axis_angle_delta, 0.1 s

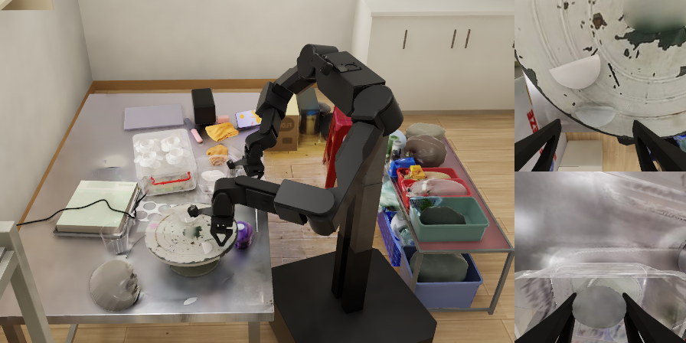R 244 -244 27, 5 -1 -100, -8 -100 0, 45. L 492 174 158, 5 -1 -100, -37 -93 -1, 73. Camera 835 1418 1278, -29 -77 -56, -94 35 0

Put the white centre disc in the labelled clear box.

right position: 0.0 0.0 -0.1; rotation: -0.74 -0.58 -0.35 0.1; gripper: 4.1
left position: -0.2 0.3 -0.8; rotation: 0.00 0.94 0.35 0.7; gripper: 7.4
